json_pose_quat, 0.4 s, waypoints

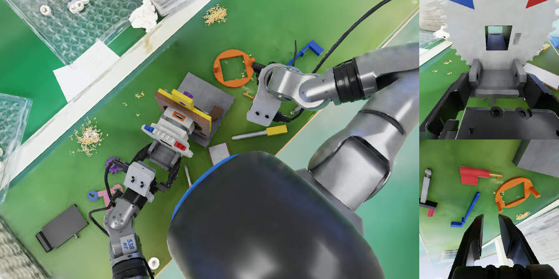R 197 -260 93, 31 -26 -91, 86 48 15, 22. L 234 14 60, 27 -92 -28, -96 -28 0, 65. Camera 91 14 765, 14 -13 -98, -69 -72 0
{"right": {"position": [0.197, -0.260, 0.093], "rotation": [0.205, 0.507, 0.837, -0.033], "gripper": 0.022}, "left": {"position": [0.234, 0.014, 0.060], "rotation": [0.360, 0.639, -0.479, 0.482], "gripper": 0.065}}

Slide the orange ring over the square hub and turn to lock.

{"right": {"position": [0.223, -0.275, 0.083], "rotation": [0.340, 0.308, 0.882, -0.109], "gripper": 0.021}, "left": {"position": [0.234, 0.013, 0.060], "rotation": [0.361, 0.639, -0.479, 0.482], "gripper": 0.024}}
